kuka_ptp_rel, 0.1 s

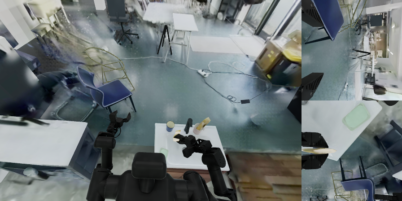R joints 19 -40 -29 -140 16 -12 80, 375 -216 186, 50 52 -69, 61 35 71, 15. L joints -13 11 8 -134 12 67 -9, 591 235 218, 95 -15 -27, -15 -99 1, 108. Camera -101 -2 1152, 67 0 -75, 4 -100 3

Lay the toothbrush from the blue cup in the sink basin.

R: PTP_REL {A1 2.90, A2 0.79, A3 -0.39, A4 0.18, A5 5.14, A6 -5.98, A7 -2.21}
R: GRIP(0.0)
